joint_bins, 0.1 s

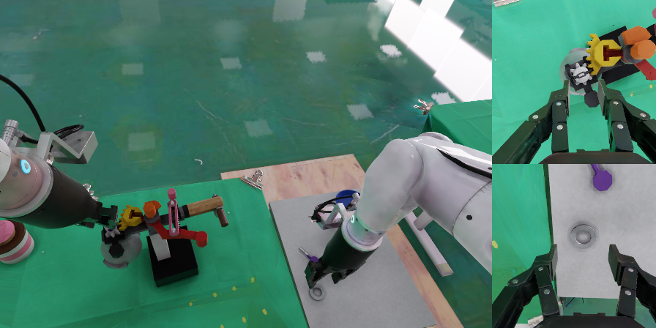R joints 91 -60 -76 38 76 74 -84, 424 -327 65, 1 3 -100, 0 -100 -3, 58. L joints -119 70 97 -77 -80 -70 44, 535 112 268, 34 -8 -94, -23 -97 0, 32. Camera 220 -48 763, 63 -19 -75, -20 -98 7

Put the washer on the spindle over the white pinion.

128 124 127 119 127 128 125 153 128 128 128 128 128 128 128 86
